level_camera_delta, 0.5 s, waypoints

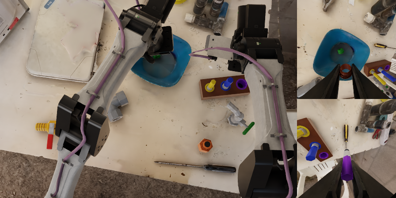R 252 853 341, 17 91 37, 14 -39 91, 19. L 28 882 366, 20 96 19, 98 -21 4, 25. Camera 990, 0 97 24, 100 0 0

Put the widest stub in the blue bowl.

R519516451464489513481 L522516495503508508489
